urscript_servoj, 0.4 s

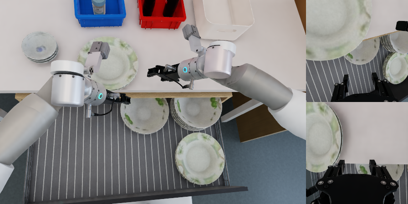R joints 53 18 -67 -85 131 24 -65, 458 54 81, 26 38 -89, -6 -91 -41, 48. L joints -24 56 38 -108 -125 53 48, 374 179 73, 17 -40 -90, -11 -92 38, 48. Camera 150 195 728, 32 -18 -93, -5 -98 17
servoj([0.9323, 0.3159, -1.1683, -1.4846, 2.2899, 0.4118, -1.1337]) # right
rq_move(87) # right
servoj([-0.4118, 0.9782, 0.6651, -1.8914, -2.1792, 0.9231, 0.8353]) # left
rq_move(86) # left

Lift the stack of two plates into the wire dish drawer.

servoj([0.9749, 0.2198, -1.1743, -1.3743, 2.2883, 0.4068, -1.1524]) # right
rq_move(91) # right
servoj([-0.5276, 0.9809, 0.6786, -1.7318, -2.1618, 1.0416, 0.7551]) # left
rq_move(90) # left
